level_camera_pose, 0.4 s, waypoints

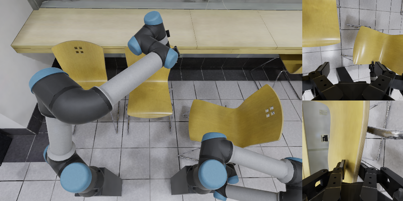R 581 1283 368, 5 34 94, -1 94 -34, 20. L 111 682 664, 34 94 0, 94 -34 0, 85. Camera 988, 1 86 52, 100 -2 0
R645821342505534594499594466020 L528671416534594500594466500085

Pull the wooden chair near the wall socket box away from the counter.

R642821320502534594500594466004 L528671416534594500594466501085
